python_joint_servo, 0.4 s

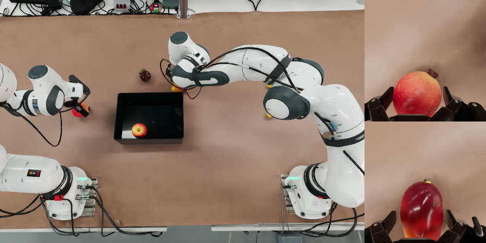R joints 39 57 11 -71 -12 127 82, 501 33 20, 0 0 -100, -48 -88 0, 89. L joints -4 5 4 -164 1 169 40, 351 534 29, 0 0 -100, -65 -76 0, 89. Camera -81 14 1040, 34 1 -94, -1 -100 -1
right.servo_j([0.687, 0.986, 0.199, -1.235, -0.205, 2.220, 1.435])
right.gripper.move(0.089)
left.servo_j([-0.073, 0.084, 0.078, -2.864, 0.017, 2.957, 0.697])
left.gripper.move(0.089)

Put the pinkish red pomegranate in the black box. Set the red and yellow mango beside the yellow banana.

right.servo_j([0.685, 0.979, 0.200, -1.245, -0.204, 2.219, 1.440])
left.servo_j([-0.070, 0.075, 0.078, -2.867, 0.016, 2.954, 0.700])
left.gripper.move(0.090)
